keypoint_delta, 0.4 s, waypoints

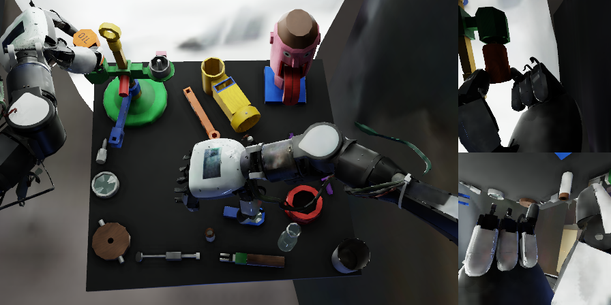R -16 785 211, -15 73 -66, 98 2 -21, 63, tips 40 110 64, 43 22 71, 24 70 -1, 38 69 -17, 50 68 -32. L -238 656 460, 61 51 61, -71 0 71, 36, tips 22 -98 77, 22 -34 78, 20 -72 15, 37 -71 4, 53 -69 -8. Camera 854, 0 93 37, 100 0 0

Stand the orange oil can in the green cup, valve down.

R492510496491497499503494492t500500500i500500500 L500500500525500475475500525t500500500i500500500
